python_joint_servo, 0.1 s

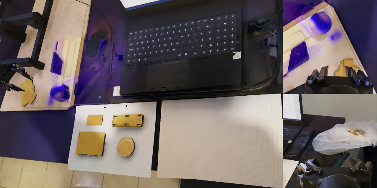R joints 44 -62 -106 138 40 -21 -18, 296 -342 177, 78 20 -59, 25 -97 1, 89. L joints 120 35 -27 -70 -7 -26 32, 384 656 78, -4 14 -99, -90 43 10, 45. Camera 150 -208 716, 26 50 -83, 15 -87 -48
right.servo_j([0.771, -1.085, -1.846, 2.400, 0.696, -0.362, -0.306])
right.gripper.move(0.089)
left.servo_j([2.088, 0.615, -0.479, -1.215, -0.118, -0.456, 0.566])
left.gripper.move(0.045)

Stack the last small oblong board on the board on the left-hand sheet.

left.servo_j([2.109, 0.564, -0.479, -1.135, -0.072, -0.492, 0.581])
left.gripper.move(0.046)
